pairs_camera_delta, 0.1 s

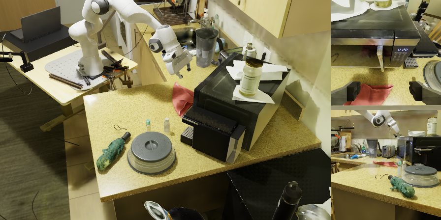R 111 -212 1739, 44 84 32, -55 53 -65, 78. Camera 1240, 0 -77 -64

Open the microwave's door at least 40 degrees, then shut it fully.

position x=+4 y=+4 z=+2 rotation rx=+0.1 ry=-0.2 rz=-0.2
